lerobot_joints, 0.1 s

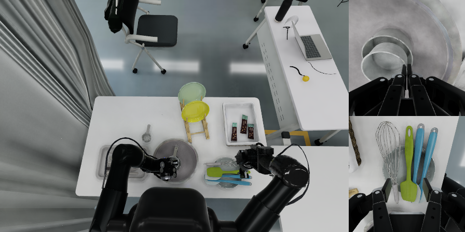R joints 108 -39 -67 94 -126 4 27, 289 -341 158, 0 0 -100, -100 -4 0, 60. L joints -94 -7 38 -90 -6 21 31, 312 48 85, 27 -1 -96, -17 98 -5, 4. Camera 75 -9 1268, 41 2 -91, 4 -100 -1
{"right_j1.pos": 107.5, "right_j2.pos": -38.7, "right_j3.pos": -66.8, "right_j4.pos": 93.6, "right_j5.pos": -126.0, "right_j6.pos": 4.4, "right_j7.pos": 27.1, "right_grip.pos": 68, "left_j1.pos": -94.3, "left_j2.pos": -7.3, "left_j3.pos": 37.8, "left_j4.pos": -90.0, "left_j5.pos": -5.7, "left_j6.pos": 21.5, "left_j7.pos": 31.1, "left_grip.pos": 4}

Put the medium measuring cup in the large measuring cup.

{"right_j1.pos": 107.5, "right_j2.pos": -38.7, "right_j3.pos": -66.8, "right_j4.pos": 93.6, "right_j5.pos": -126.0, "right_j6.pos": 4.4, "right_j7.pos": 27.1, "right_grip.pos": 68, "left_j1.pos": -92.4, "left_j2.pos": -8.5, "left_j3.pos": 38.5, "left_j4.pos": -88.1, "left_j5.pos": -5.2, "left_j6.pos": 21.6, "left_j7.pos": 30.6, "left_grip.pos": 19}
